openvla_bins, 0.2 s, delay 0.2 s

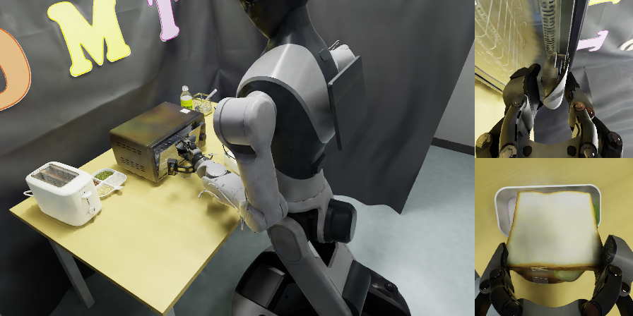R 40 -44 1416, -55 79 29, -54 -59 60, 108. L -224 -58 1312, -59 -55 59, 10 -77 -63, 28. Camera 872, 0 -81 -58

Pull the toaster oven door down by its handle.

128 128 128 128 128 128 214 127 125 127 128 128 128 143
